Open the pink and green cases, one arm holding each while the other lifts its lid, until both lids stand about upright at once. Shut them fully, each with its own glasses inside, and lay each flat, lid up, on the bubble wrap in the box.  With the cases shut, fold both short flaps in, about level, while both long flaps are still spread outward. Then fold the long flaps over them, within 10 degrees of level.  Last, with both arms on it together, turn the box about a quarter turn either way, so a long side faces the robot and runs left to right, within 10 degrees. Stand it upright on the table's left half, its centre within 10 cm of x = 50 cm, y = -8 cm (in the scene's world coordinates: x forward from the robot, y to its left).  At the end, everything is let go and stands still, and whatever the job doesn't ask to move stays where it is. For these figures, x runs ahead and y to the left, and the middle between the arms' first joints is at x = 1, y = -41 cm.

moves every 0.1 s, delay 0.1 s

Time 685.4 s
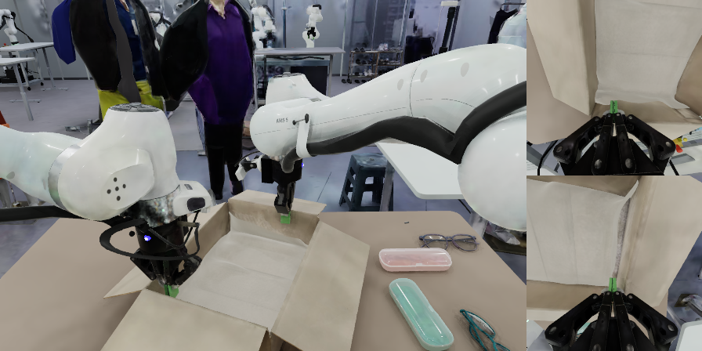C526 R508610430500600500528500596000e567533327 L452610373501600501596499472000e390505278

R499475495 L500475503
R497494499 L500492502
L501497501
R499502500
hold
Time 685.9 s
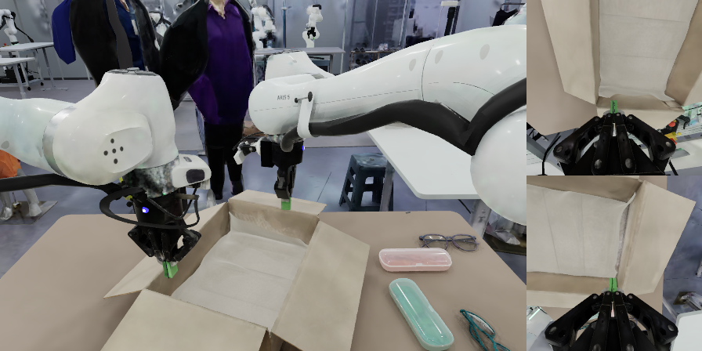C526 R508607429500600500529500596000e568531325 L452606374501600500596499472000e388505276

hold
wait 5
R509499493500492500514 L486495503502502500514
R518499485500484500505 L473490505504504499511
R525499480500481500508 L464486505505505498520
R524499480500481501500 L467487503504505497511
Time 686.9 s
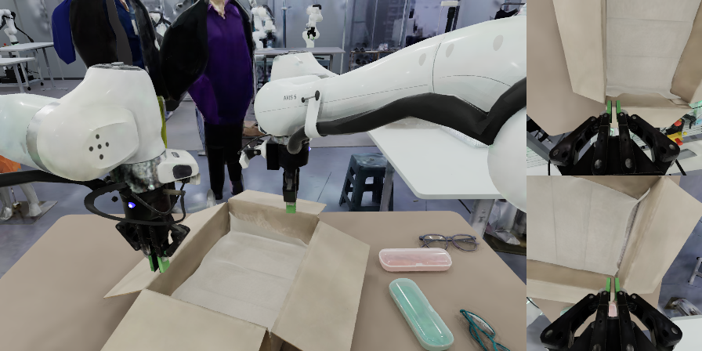C526 R513606424500600500509500600006e571527321 L443602376502600504595500467013e386506272

R522501482500482501509 L470489505504505498521
R523501482500482500500 L468489507504505498512
R523500481500482500508 L468488505505505498522
R521500481500482501505 L468488504505505497514
R522500481500481501509 L468488505505505498523
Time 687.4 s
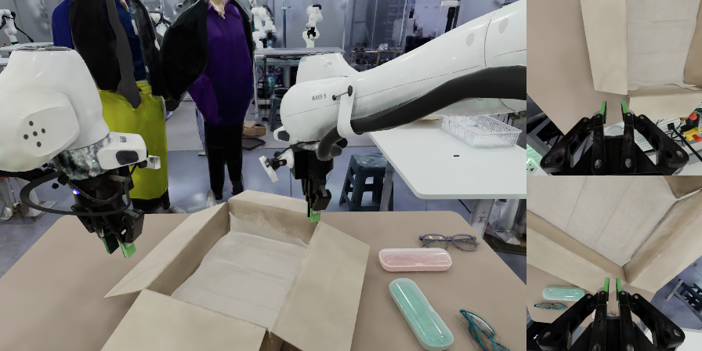C526 R524606415500600499475501597020e578518310 L426595379506599511591499459041e380508262

R523501481500481500505 L468489505504505498516
R522501481500482500509 L469488506504505498523
R522502482500482500505 L469488505505505498518
R523504482500482501511 L469488504505505498520
R522505481500482501506 L469489504505505498511
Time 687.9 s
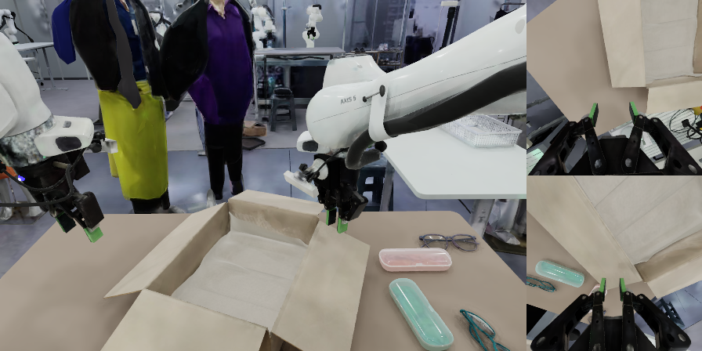C526 R536607406500600499443501582031e583512300 L410589383511598519587500451069e375510255

R522506481501482500510 L475491504503504498516
R522506482501481500505 L482493503503503498507
R522507482500481500510 L493497501501502499505
R523508483500482501505 L498499500
R521508483500482501509
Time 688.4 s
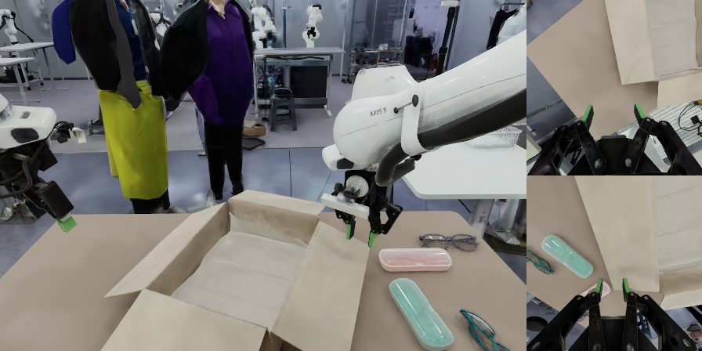C526 R548611396500600499416500554047e586508288 L402586384514597521585499447084e372512252

R522509482500482500506
R522509482500482500509
R522509483501481500505
R522509482501481501509
R521509482500482500506
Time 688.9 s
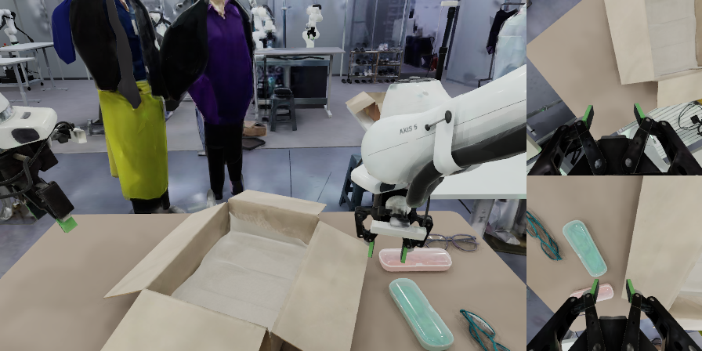C526 R559615387500600500402500521061e588507281 L402586384514597521585499447084e372512252

R512505489500490500500
R510506492500491500505
R511508491500488500505
R514510489500489500500
R508505494501494500500
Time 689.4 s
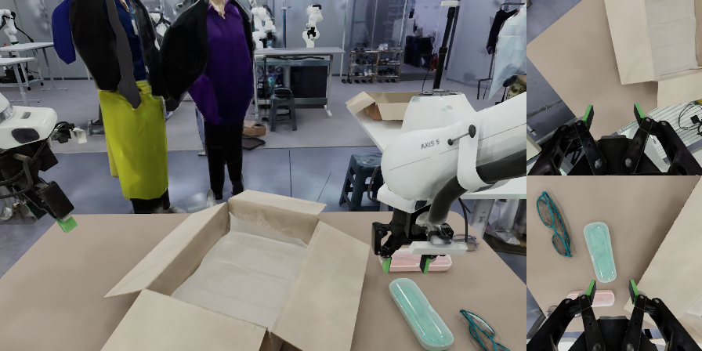C526 R565619383500600499400500504068e590506276 L402586384514597522585499447084e372512252

R505504495500495500505
R506505495500494500505
R507506494500494500500e517500500
R505505495500495500500
R505504495500496500500
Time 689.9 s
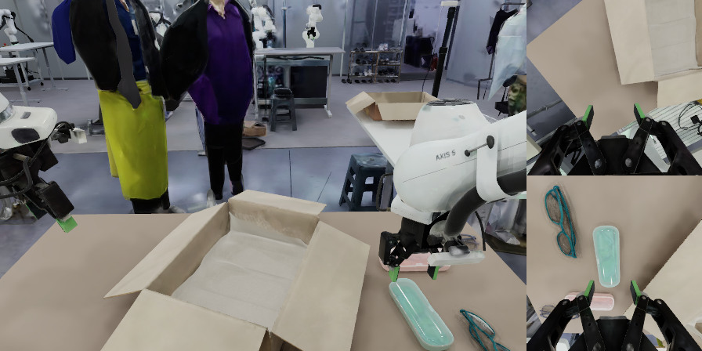C526 R567621381500600499400500494073e595506276 L402586384514597522585499447084e372512252

R506504496501495500500
R505505495501495500500
R503504496
R502501498
hold
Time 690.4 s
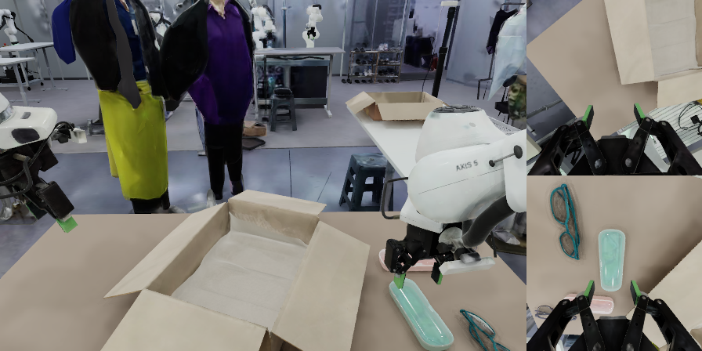C526 R568623380500600500401500489073e600507276 L402586384514597522585499447084e372512252

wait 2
R501509499
R502516499
R502520501
R501515501
R500506501
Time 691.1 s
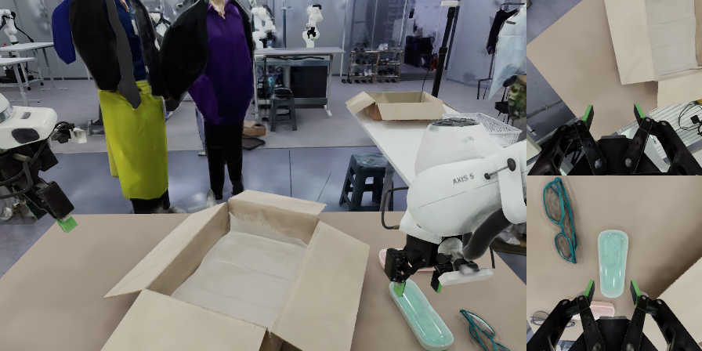C526 R569629380500600500401500489073e600507279 L402586384514597522585499447084e372512252

R501505500
R501507500
R501509500e505501508
R500509501e505501508
R500508501
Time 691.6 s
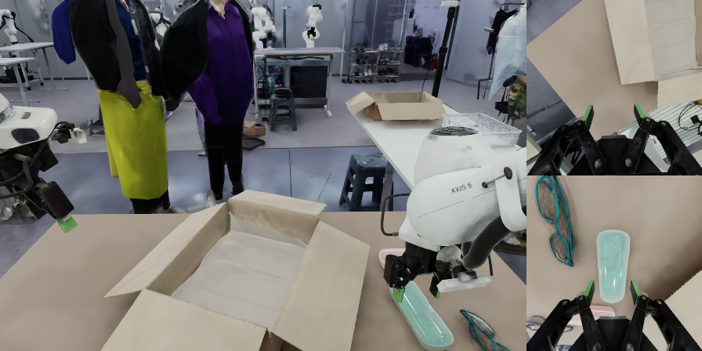C526 R569632380500600500401500489073e600507281 L402586384514597522585499447084e372512252

R500507500
R501505500500500500469
R500502500500500500469
R500501501500500500473
R500501501500500500482e505501503
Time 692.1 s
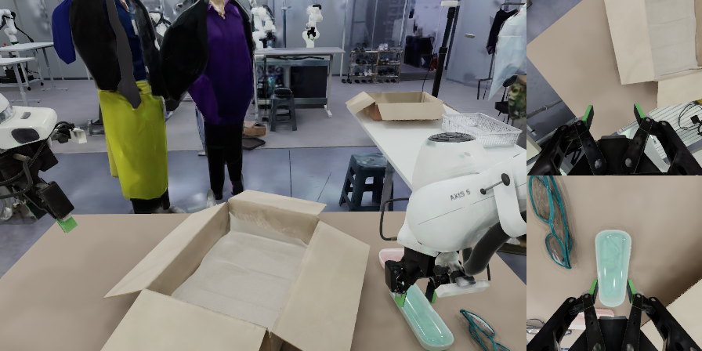C526 R569634380500600500401501489056e600507282 L402586384514597522585499447084e372512252

R500501500500500500486e505501503
R501501499499500500486
R501501499499500500486
hold
hold
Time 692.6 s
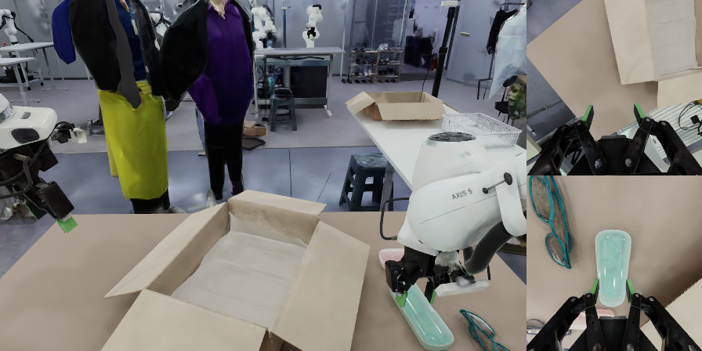C526 R569634380500600500401500489056e601507282 L402586384514597522585499447084e372512252

hold
R500486500 L511501498502501499500
R500471500 L522501497504502497500
R500463500 L524501496504502497500
R497464500499505501490 L524500496504502496500
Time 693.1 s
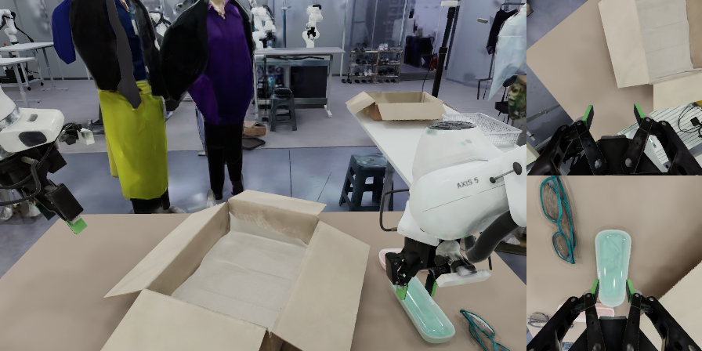C526 R569623380500600499400500490056e605508280 L410586383518595526583499444084e371513250

R492468502498509502490e516503495 L529500497504502496500
R487464503498510502490e514503498 L535501496505503495500
R493475501499506502490 L522501497503502497500
R492483502498510502490 L521500497503502497500
R484486504496516503490 L528499496504502496500
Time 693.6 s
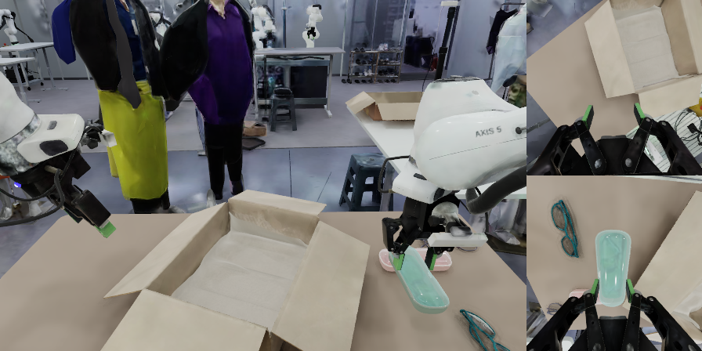C526 R564611381495600496401496510056e608508278 L424586382526591531580498440084e369514249

R475481507495518503490 L538500495506503495500
R474482507494518502490 L535502495505503495500
R475486506494517502490 L533501496505503495500
R475486507494517502490 L534500495505503495500
R475486507494518503490 L535501496505502495500
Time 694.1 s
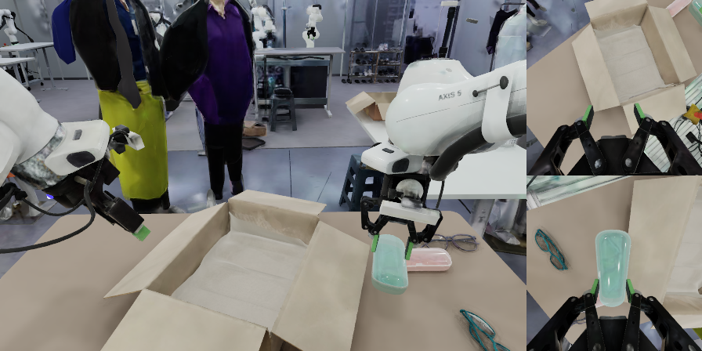C526 R552605384489599489408495540056e600508283 L440586379535586538577497436084e367514250

R475486507493518503490 L535501496505502495500
R475486507493518502490 L535501497505503495500
R474485507494517502490 L535501496505503495500
R473486507494517502490 L535501496505503495500
R474486506494518503490 L536501496505503495500
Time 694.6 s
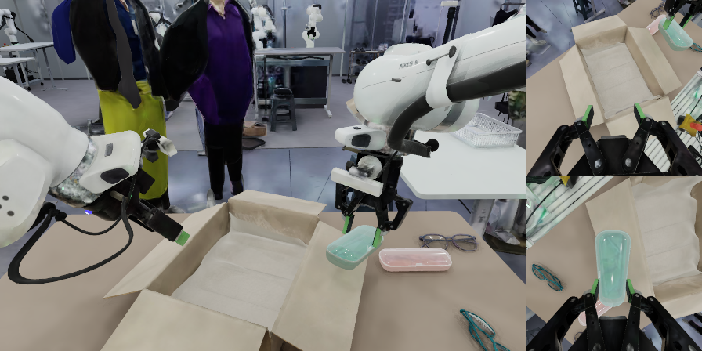C526 R538599388480596483428498569056e591508289 L458587377544578543573497431084e367512256

R482489505495513502490 L536501496505503495500
R489492502497507501490 L536501496505503495500
R493493501498506501490 L535501496505503495500
R495494501499503501490 L535500496505503495500
R498496500 L536500496505503495500
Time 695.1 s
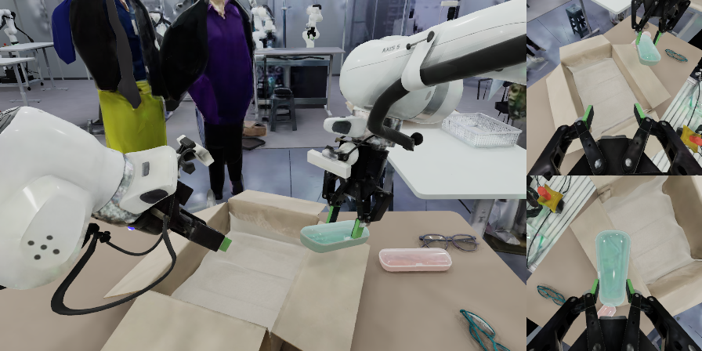C526 R532596389476595481439501579056e587509291 L478587374554569548568498427084e372508267

R500498500 L536500497504503495500
R500497501 L536501497504503495500
R500497501 L536500497505503495500
R500497500 L532500496505503495500
L520500498503502497500
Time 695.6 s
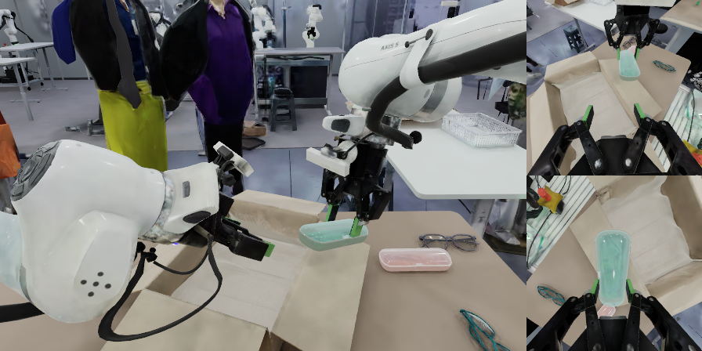C526 R532596390476595480439501579056e587509291 L495588372562560551564499423084e380506277

L516499499502501498500
L516498499502501498500
L519500497502502497500
L515501498502502498500
L511499499
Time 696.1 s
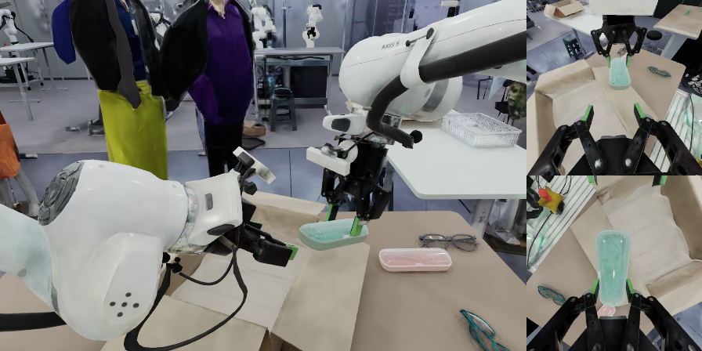C526 R532595390476595480439501579056e587509291 L502588371565556551562500421084e385505283

L509499499501500499500
L509499499501500498500
L509500499
L510500499501501499500
L509499499
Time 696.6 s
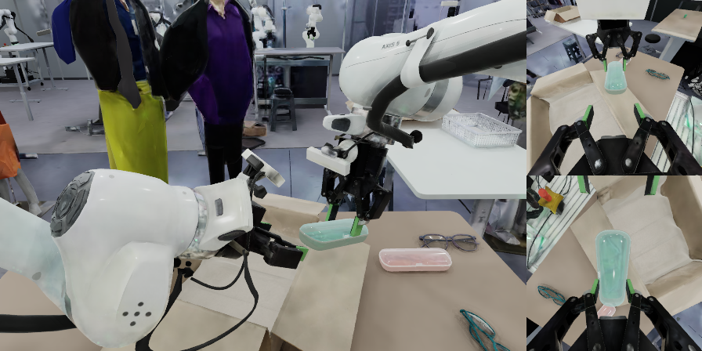C526 R532595390476595480439501579056e587509291 L505588371566554552562500421084e388505284

L505500498
L503499499
L501499499
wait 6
L511506508
L522512517
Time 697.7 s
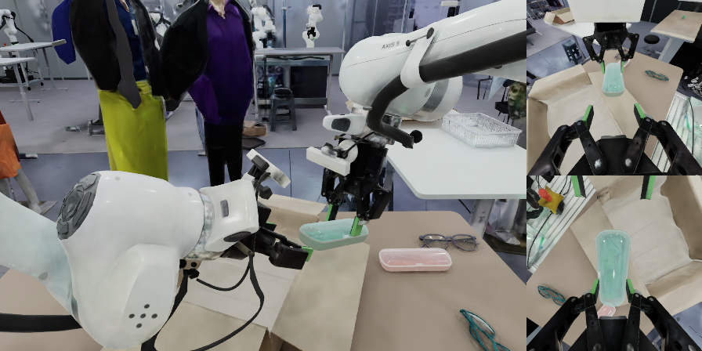C526 R532595390476595480439501579056e587509291 L509589372567554552561500421084e394506288

L528516523
L526515521
L521513517
L512508511500501499460
L505503505500501499460
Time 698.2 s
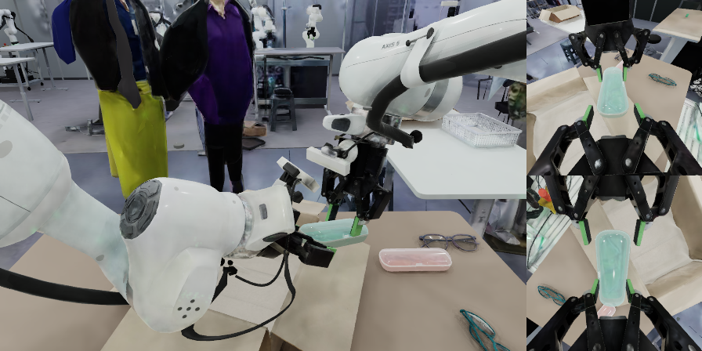C526 R532595390476595480439501579056e587509291 L520596380567553552561500421082e405508294

L498499501500500500460
L499500499500500500468
R500500500498499498490 L500501498500500500478
R500499501495498496490 L499501500500500500481
R500497502490496492490 L500501501500500500481
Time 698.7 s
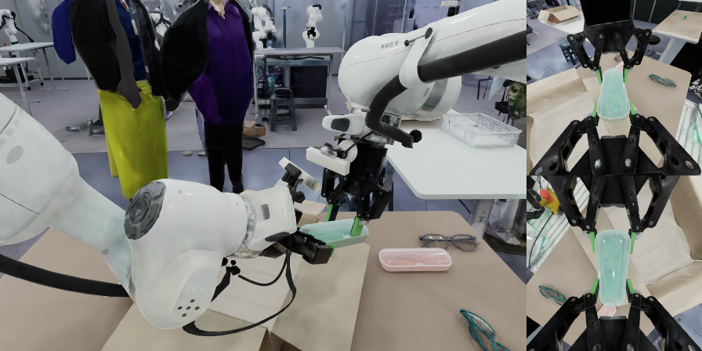C526 R532595389478595477438505579056e583511294 L519595380568553551561499421060e406509295

R500496503487494490490 L500501501500500500481
R500495504486494489490
R500495504487494489490
R500494503487494490490
R500494504486494490490
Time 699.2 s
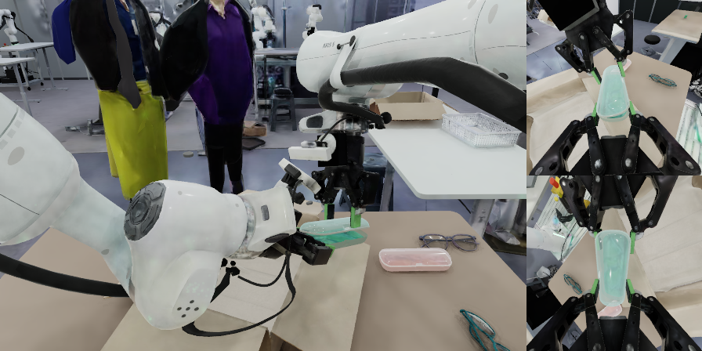C526 R532593390499589454435534568056e567520308 L519596380567553551561499421060e406509295

R500496503489495492527
R499497503492496494527
R500498501500500500527
R500499501505502504518
R501501498511505509510
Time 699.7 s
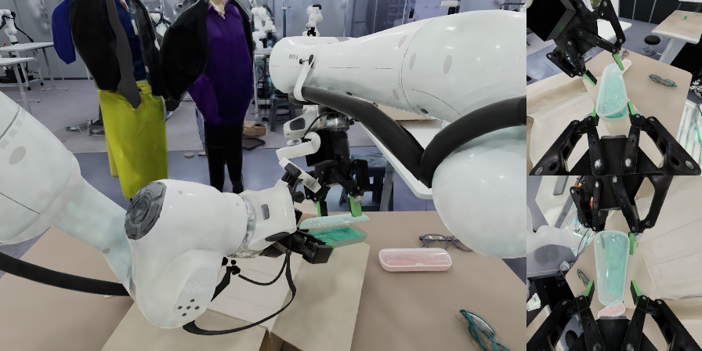C526 R531592392505585447434543562082e562527315 L519595380567553551561500421060e406509296

R501503496514506510500
R500507496515506511500
R499509498514506511500
R497508502514506510500
R497506502513506510500
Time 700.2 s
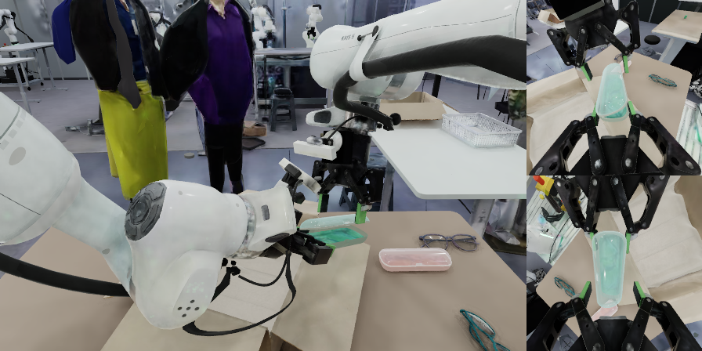C526 R530593392481595474437509577083e578512298 L519596380567553551561499421060e406509296

R496500506511505508500
R497496510510504507500
R496493511510503506487
R496492508510504507487
R497492508510505508476 L502499498
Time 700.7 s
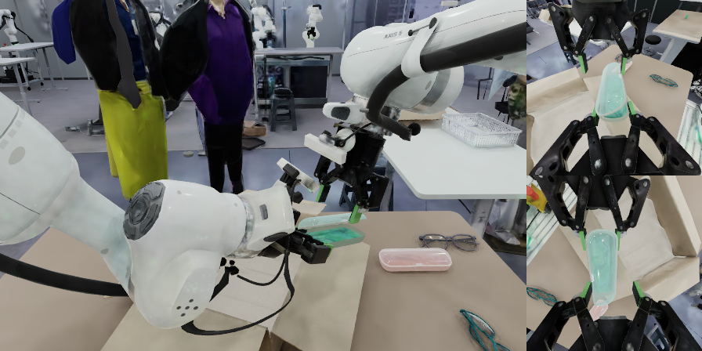C526 R529590396468594491443488581071e589509290 L518596381567554552562499421060e406509296

R495494509510504508485 L505497497
R495500504506502504487 L501498500
R496500504506502504479 L497502503
R497498506508504506484 L497502502
R497500505509504507470 L498501501
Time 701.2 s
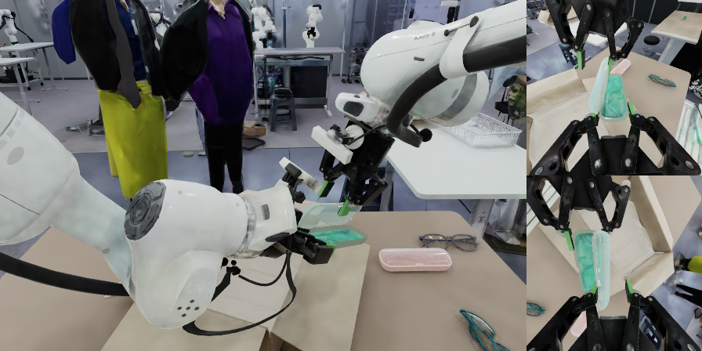C526 R527587399458590507450471581044e597508285 L519595380567553552561499421060e406509295

R497502503509503507480
R497504502506502504462
R499505499503501502472
R500503498501501501475
R501500500500500501481
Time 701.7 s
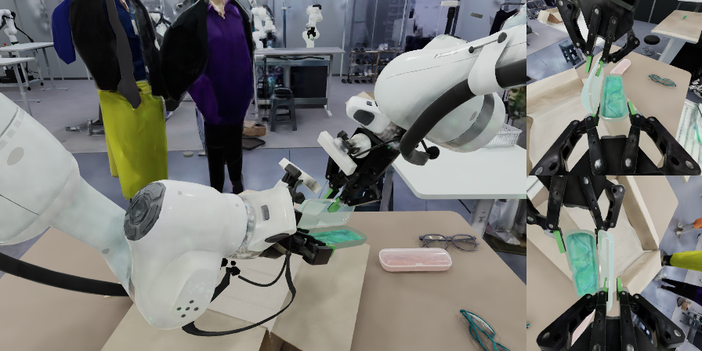C526 R527588399452586516455460580011e603508282 L519595380568553551561499421060e406509295

R501500501500500500488
R500500501500500500489
R500501501500500500489
hold
L500501501500500501521
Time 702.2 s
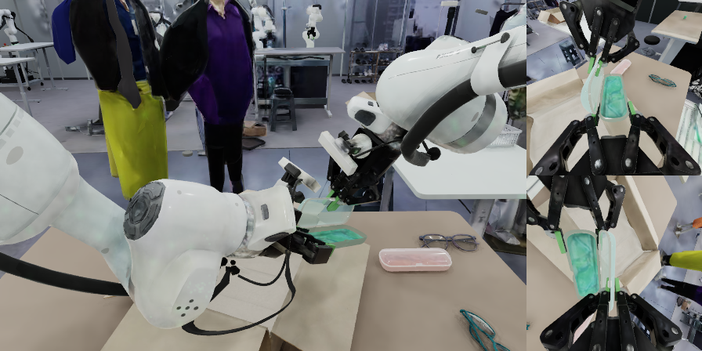C526 R527588399452586516455460580011e603508281 L519595380568553551561500421060e405508295

L500501501500500501521
L490493493500500500521
L481483485500500499514
L473480479500500500505
R497501501500503499490 L470486485498499502500
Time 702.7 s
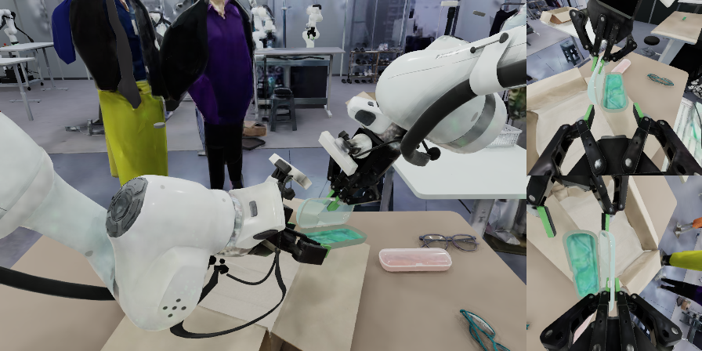C526 R527588400452586516455460580011e602508282 L512590375568553551561499421081e398507291

R495501503501505498490 L468492493497498503500
R494501505501506497490 L468493497497498504500
R490502508501511496490 L468495497496498504500
R487501513501516495490 L467498500495497505500
R482502513501518493490 L465500504495497505500
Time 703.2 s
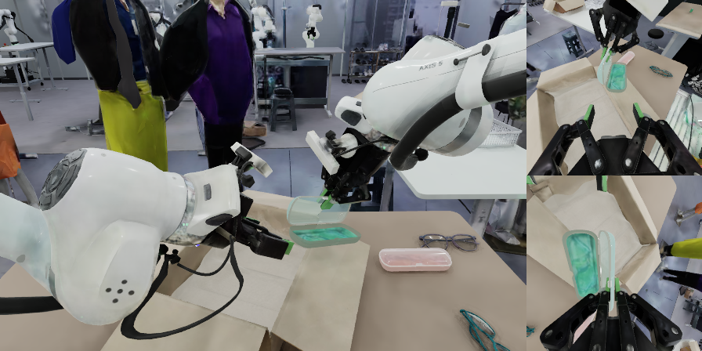C526 R521589404462589526470462588011e597507283 L493587374560562550565498424081e380506278

R484503514501519493490 L466498503495497505500
R485501514501519494490 L466499501495498505500
R485500513501518494490 L465499502495498505500
R485501514501517494490 L466499503495497505500
R485501514501518493490 L466499503495497505500
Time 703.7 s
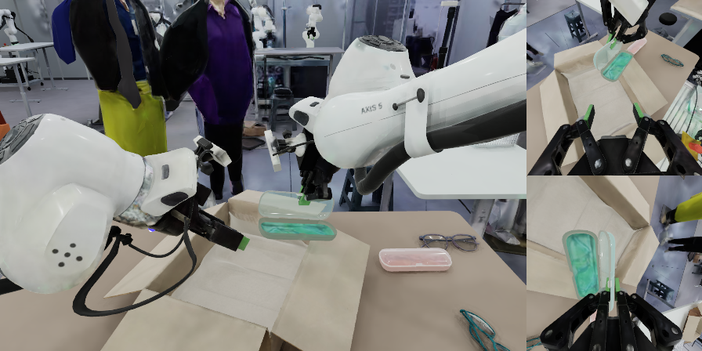C526 R513590410479591535494463593011e586508288 L477587376553571547569496428081e371508267

R484501514501518493490 L465499503496497505500
R484500514501518493490 L466498502496497504500
R485501514501518494490 L466498503495498504500
R485501513501517494490 L466499503495498505500
R486507511501515495490 L465498504495497505500e499506483
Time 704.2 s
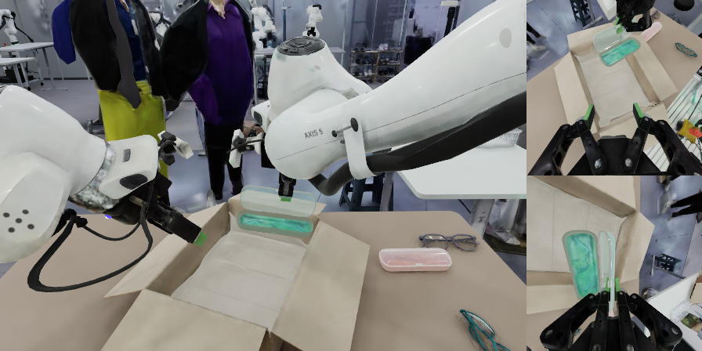C526 R505592417502592539521461590011e573512295 L458587378544579543573496432081e366512258

R488512510501513495490 L464498503495497505500
R491515510501512496490 L465498503495498505500
R493521507501508497490 L467498503495498505500
R496528504501505498490 L466498504495497505500
R499533503501504499490 L465498504495497505500
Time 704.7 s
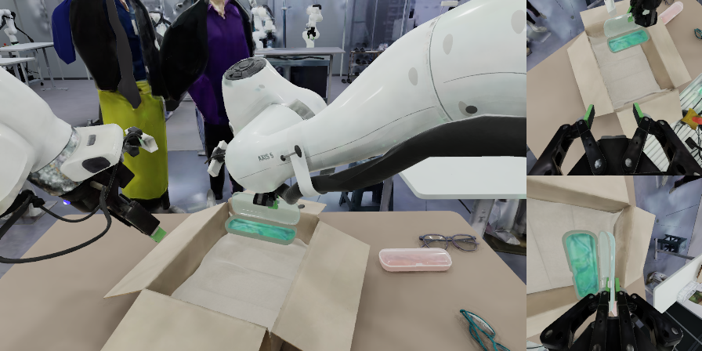C526 R500603421515591538534459585011e561518302 L440587380534586537577497437081e366514251

R499532503 L465498503495497505500
R500531501 L465498503495497505500
R501532500 L466498503495498505500
R501526501 L466498503495498504500
R500519501 L466498504495497504500
